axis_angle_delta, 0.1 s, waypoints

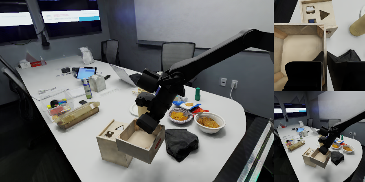R 383 214 210, 44 14 -89, 31 -95 0, 3. Camera 34 534 575, 71 -56 -42, -65 -75 -10

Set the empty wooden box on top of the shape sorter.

position: 4.7 0.0 5.4; rotation: 0.06 -0.05 -1.00 7.2; gripper: 0.0
